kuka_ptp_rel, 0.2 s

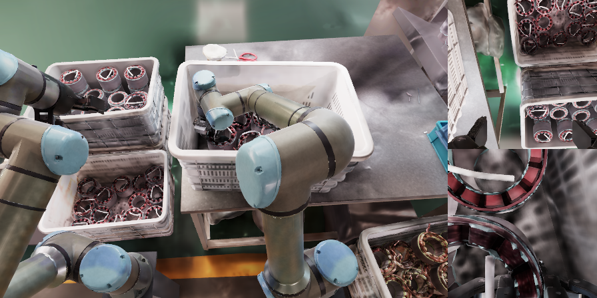R joints 112 -66 97 -122 -91 42, 514 37 90, 0 0 -100, 34 94 0, 22. L joints 72 -126 111 -103 -83 -14, 374 362 430, 47 -1 -88, 3 100 0, 88. Camera -124 -23 982, 54 1 -84, -2 -100 -2

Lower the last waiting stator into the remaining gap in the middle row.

R: PTP_REL {A1 0.00, A2 0.54, A3 0.48, A4 -1.00, A5 0.00, A6 0.00}
R: GRIP(0.0)
